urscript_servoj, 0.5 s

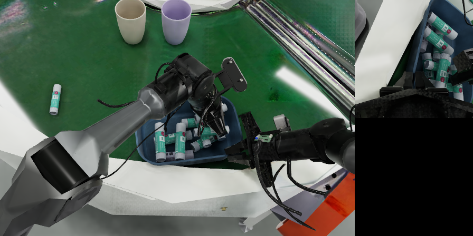R joints -1 94 -37 63 46 12, 266 -167 71, 20 63 -75, 81 33 49, 4. L joints -48 139 -126 -4 62 21, 370 -123 81, 22 -30 -93, 91 40 9, 32. Camera 3 2 730, 47 -7 -88, -3 -100 6
servoj([-0.0214, 1.6328, -0.6394, 1.1030, 0.8056, 0.2064]) # right
rq_move(244) # right
servoj([-0.8329, 2.4274, -2.2046, -0.0749, 1.0835, 0.3634]) # left
rq_move(160) # left

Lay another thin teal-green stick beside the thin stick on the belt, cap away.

rq_move(253) # right
servoj([-0.8343, 2.4489, -2.1873, -0.0647, 1.0581, 0.3636]) # left
rq_move(158) # left
